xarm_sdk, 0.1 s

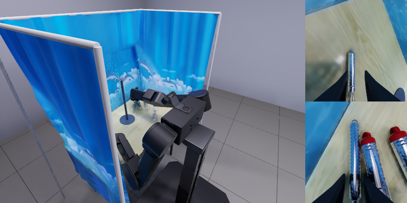R 792 -284 25, 35 -33 -88, -82 -56 -12, 30. L 533 285 65, 66 8 -75, 69 -47 55, 28. Base. Camera -150 565 871, 53 -63 -56, -77 -64 0
right.set_servo_cartesian([792.3, -283.9, 24.9, -172.4, -27.6, -59.1])
right.set_gripper_position(253)
left.set_servo_cartesian([533.3, 285.5, 65.2, 143.6, -21.3, 70.6])
left.set_gripper_position(235)
base.move(0.0, 0.0, 0.0)

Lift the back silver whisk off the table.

right.set_servo_cartesian([792.8, -283.2, 20.2, -172.4, -27.4, -59.2])
right.set_gripper_position(260)
left.set_servo_cartesian([533.2, 285.4, 64.9, 143.6, -21.3, 70.6])
left.set_gripper_position(250)
